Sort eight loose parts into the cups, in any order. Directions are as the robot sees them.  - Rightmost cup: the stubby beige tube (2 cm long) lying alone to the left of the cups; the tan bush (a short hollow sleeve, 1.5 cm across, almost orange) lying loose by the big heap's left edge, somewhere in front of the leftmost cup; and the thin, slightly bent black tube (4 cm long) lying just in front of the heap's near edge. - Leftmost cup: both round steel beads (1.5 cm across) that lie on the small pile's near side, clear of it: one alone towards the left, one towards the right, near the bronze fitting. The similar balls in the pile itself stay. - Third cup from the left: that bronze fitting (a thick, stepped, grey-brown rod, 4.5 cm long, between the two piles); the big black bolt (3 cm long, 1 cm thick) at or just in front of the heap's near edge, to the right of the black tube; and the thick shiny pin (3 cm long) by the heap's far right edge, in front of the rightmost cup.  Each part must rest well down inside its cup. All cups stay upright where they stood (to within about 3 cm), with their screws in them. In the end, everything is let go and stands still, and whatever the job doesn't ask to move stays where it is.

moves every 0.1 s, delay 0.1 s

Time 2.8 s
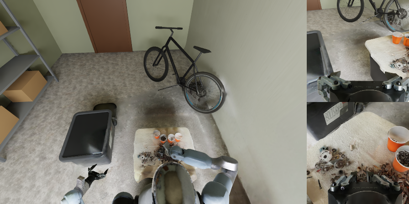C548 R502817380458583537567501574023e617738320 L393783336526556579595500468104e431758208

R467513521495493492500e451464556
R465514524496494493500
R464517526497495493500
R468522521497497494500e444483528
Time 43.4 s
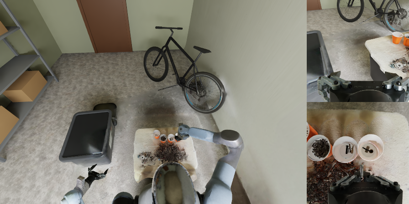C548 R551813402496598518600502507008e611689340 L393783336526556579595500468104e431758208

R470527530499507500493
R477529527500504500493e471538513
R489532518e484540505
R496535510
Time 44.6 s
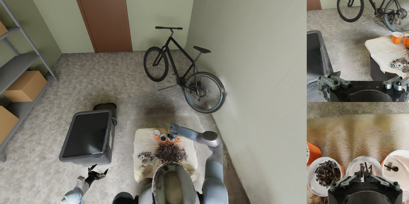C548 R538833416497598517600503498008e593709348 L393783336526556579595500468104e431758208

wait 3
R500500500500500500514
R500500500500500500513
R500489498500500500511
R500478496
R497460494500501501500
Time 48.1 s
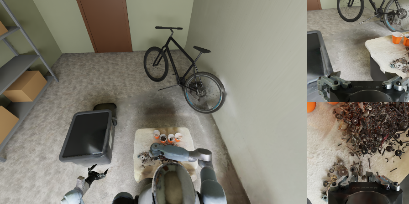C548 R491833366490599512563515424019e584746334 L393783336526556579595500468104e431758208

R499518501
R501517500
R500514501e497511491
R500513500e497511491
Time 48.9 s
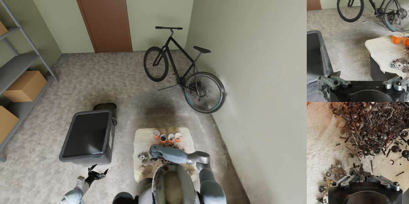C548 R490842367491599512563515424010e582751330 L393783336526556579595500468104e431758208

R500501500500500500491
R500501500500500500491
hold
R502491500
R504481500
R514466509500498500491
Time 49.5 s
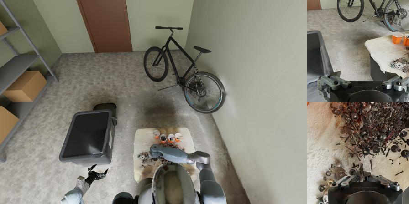C548 R491839367490599512563515424010e584749331 L393783336526556579595500468104e431758208

R522457518501495499491
R532458533501490498491
R536463538501485497491
R543471546501485496491
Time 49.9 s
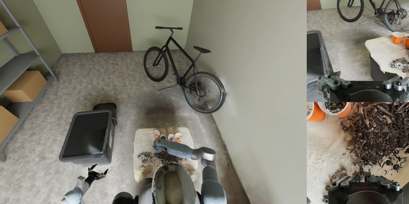C548 R500826374491599511572514432010e591742335 L393783336526556579595500468104e431758208

R543475547501485495491
R545477548501485495491
R545477548501485496491
R546481549500486496491
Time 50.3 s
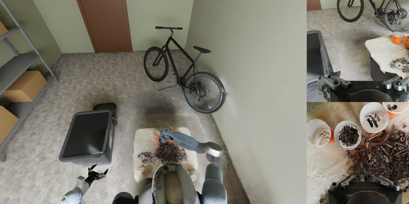C548 R517816392494599509587510452010e598731338 L393783336526556579595500468104e431758208

R545483549500486495491
R540497544501489496491
R534510538501493497491
R525528524500496498491
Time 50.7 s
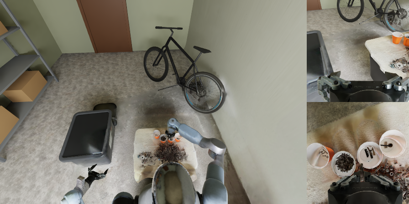C548 R533812409497600509595506470010e599724341 L393783336526556579595500468104e431758208

R514535517
R506539506
R504538502
R503529500
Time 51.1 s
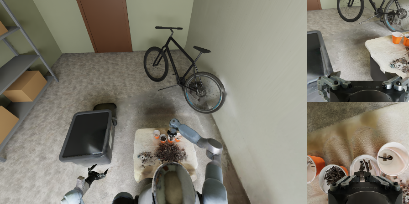C548 R537825416498599510596505472010e596727341 L393783336526556579595500468104e431758208

R503522500
R502511500
R501504499
hold
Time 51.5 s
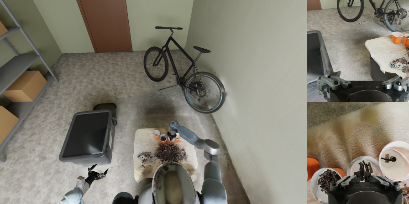C548 R538832416498600509596505472010e593730341 L393783336526556579595500468104e431758208

hold
R501501500499499499514 L510505502499499499460
R501501500499499499508 L519511504499499499460
R501489499500500500506 L532516507496496496460
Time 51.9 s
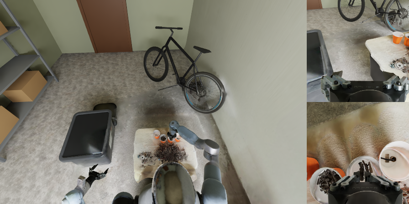C548 R538833415498600509596504472014e593730341 L395784336526556578595500469086e432758208

R501477499 L538519508493493493460e513498493
R504467499 L536514508493494492463e506496493
R506463498 L528513504492495493474
R524465493 L518508504494496495489
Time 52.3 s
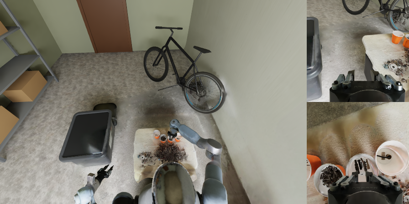C548 R540823414499600508596504472018e600726339 L408792338524563574597487480030e434755204

R540468489 L514504504496497496500e458457475
R553475486 L512510497494498497500e454451477
R553479484e545479477 L514512497494498497500
R545484486e537480479 L519513499492496495500
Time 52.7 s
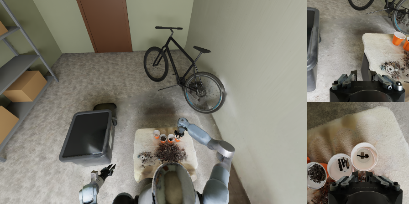C548 R556813409498600508596504472018e612721334 L412793340523565573597481486028e422744200

R540486488 L523512502491494492500e449456503
R526491491 L527516501488495493500e447459512
R520493494 L528517501488495493500
R507496497 L529515502488495493500
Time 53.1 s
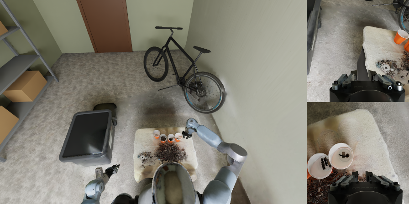C548 R571809404499600509596504472018e624715326 L420798342523572566596471499028e405731202

R502497499e502490501 L528514504488494494500e466491529
R499498501e500489503 L529514505488494495500e469499535
R502498501 L531514506487494495500
R502499501 L531514507486493496500
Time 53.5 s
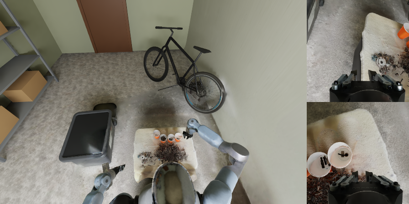C548 R572808404498600509596504473018e625712326 L432806342523582552591464518028e392729218

L531513509487493498500e469504558
L532513510487493499500e467498566
L529515506485494501500
Re500492502 L530514508485493501500
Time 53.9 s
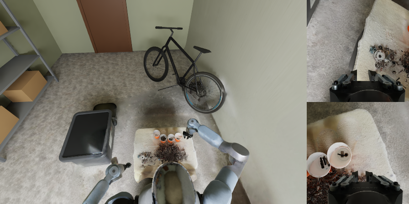C548 R572808404498600509596504473018e625712326 L442811344519591538588467534028e385734237

Re500491502 L533513511486492501500e514544561
R502499500 L534514513486491502500e520541563
L532517512485490503500
L528514510489493501500
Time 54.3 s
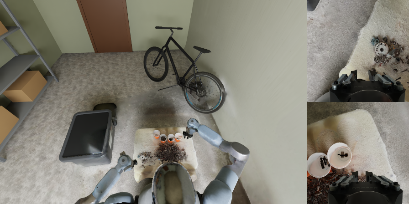C548 R572808404498600509596504472018e625710327 L455818346510598516582482554028e391749261

L521511508493495500500e503500539
L516516507494496502500e499493538
L520522507494496503500
L518522504496498501500
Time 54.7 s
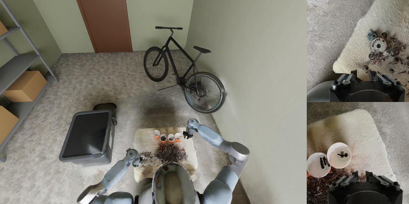C548 R572808404498600509596504472018e625710326 L464825348508599507578489562028e396754276

L510519503
Re499495502 L502511502e497494510
Re499495502 L501504500e494492509
L498500501
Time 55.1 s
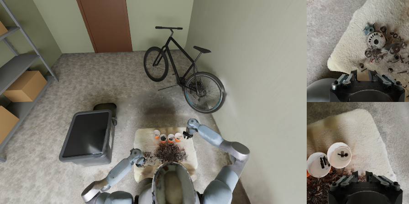C548 R572808404498600509596504472018e625709327 L467830349509599506578489562028e398755280

hold
hold
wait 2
L500508501
L500516501
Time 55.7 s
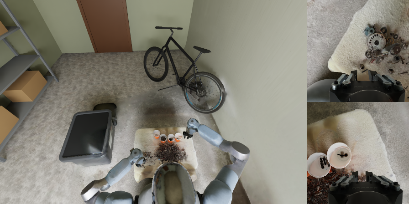C548 R572808404498600509596504472018e625709327 L467830349508599507578489562028e397753282

L500519500e497494508
L500517498e495491510
L497513500
L499511500
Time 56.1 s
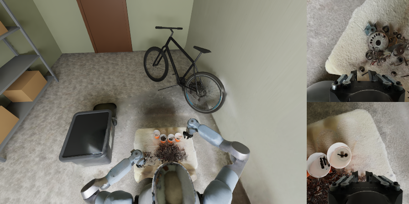C548 R572808404498600509596504472018e625709327 L468836349509599506578489562028e397752283

L499507500499500501472
L500503500499500501472e496491510
L500501500500500500482e494490509
L498500501501500500485
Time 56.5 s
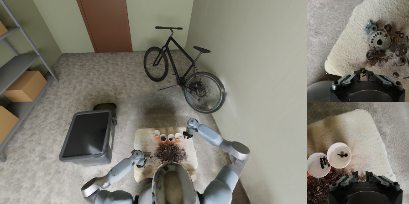C548 R572808404498600509596504472018e625709327 L468839349508600506578490562015e396751285

L499500499500500500485
L500500499500500500485
hold
L500489500
L500478502
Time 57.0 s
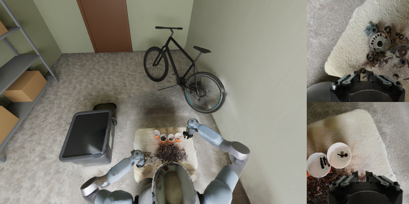C548 R572808404498600509596504472018e625709327 L467838349508600506578490562015e396749287

L506466519
L512461534502500500490e505488534
L520467553505500500490e514489545
L520477562506500501490
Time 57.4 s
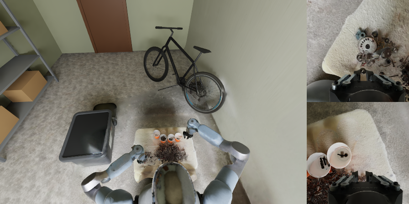C548 R572808404498600509596504472018e625709327 L472824361508599508578489562015e399747296

L524485564505500501490
L523489565505500501490
L523490565505499501490e530487545
L522491565505499501490e530482544
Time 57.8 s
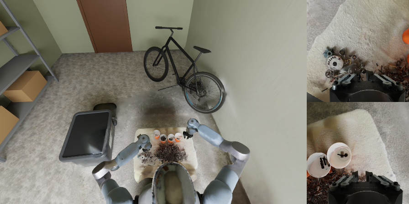C548 R572808404498600509596504472018e625709327 L482820382508599514578485561015e410746311

L520490566506499501490
L521491565505499501490
L521496563504499501490
L521500564504499501490
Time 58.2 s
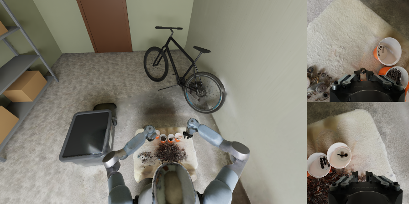C548 R572808404498600509596504472018e625709327 L493816408508597522578480560015e425741327

L514514552
L509524541e541488520
L501533524e531494511
L496535514
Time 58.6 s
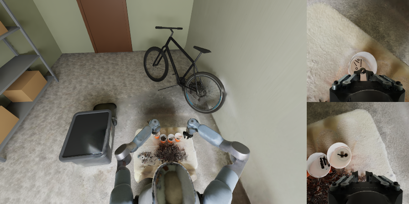C548 R572808404498600509596504472018e625709327 L501822427508596525578478559015e443737336

L495531507
L497525503
L498513501
L498505500
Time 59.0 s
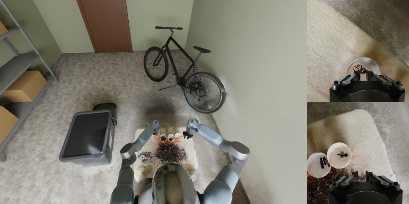C548 R572808404498600509596504472018e625709327 L501833431507597525577479560015e451737337

hold
hold
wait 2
L500501499501500500514
L500501500501500500511
